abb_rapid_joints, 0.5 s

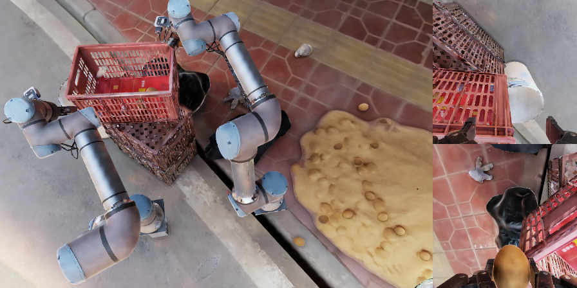R joints 107 -73 58 -99 -94 -20, 642 11 674, 42 4 -91, -55 81 -21, 45. L joints 109 -114 105 -110 -99 18, 376 524 641, 52 1 -86, 1 100 1, 88. Camera -346 24 1650, 42 -8 -90, -18 -98 0
T_ROB_R: MoveAbsJ [106.7,-73.0,58.4,-99.4,-94.4,-20.1], vmax, fine, tool0;
T_ROB_R: g_MoveTo 45.2;
T_ROB_L: MoveAbsJ [109.1,-114.3,105.3,-110.4,-99.0,18.0], vmax, fine, tool0;
T_ROB_L: g_MoveTo 87.6;

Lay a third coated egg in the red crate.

T_ROB_R: MoveAbsJ [119.4,-77.8,56.7,-96.2,-94.9,-24.5], vmax, fine, tool0;
T_ROB_R: g_MoveTo 5.5;
